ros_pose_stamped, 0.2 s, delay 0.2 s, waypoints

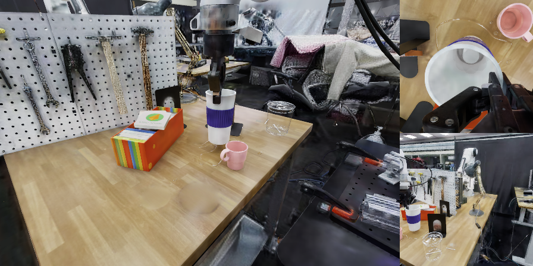R 470 151 183, 2 -2 -100, -55 83 -2, 8. Camera 111 532 346, 67 -58 -46, -67 -75 -2
pose: {position: {x: 0.4696, y: 0.1514, z: 0.1825}, orientation: {x: -0.287, y: 0.958, z: -0.010, w: 0.005}}
gripper: {position: 0.0081}

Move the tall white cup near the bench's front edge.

pose: {position: {x: 0.4051, y: 0.1025, z: 0.1826}, orientation: {x: -0.300, y: 0.953, z: -0.034, w: 0.010}}
gripper: {position: 0.0000}
